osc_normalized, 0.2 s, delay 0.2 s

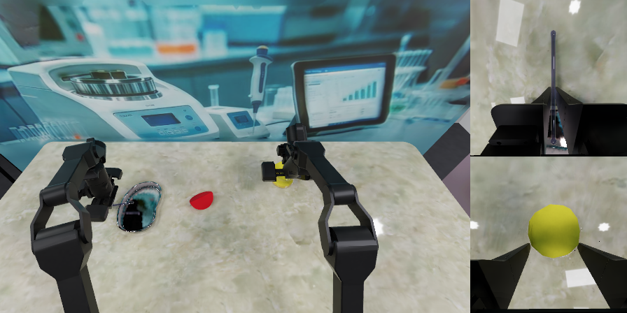R 541 -187 53, 41 4 -91, 7 -100 -1, 77. L 433 399 24, -1 12 -99, 100 6 -1, 5. Camera 13 -18 701, 69 1 -72, 1 -100 0

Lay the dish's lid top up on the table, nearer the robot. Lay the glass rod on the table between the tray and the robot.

[0.000, 0.000, 0.000, 0.000, 0.000, 0.000, -0.65, 0.010, 0.004, 0.016, 0.000, 0.000, 0.000, 1.00]
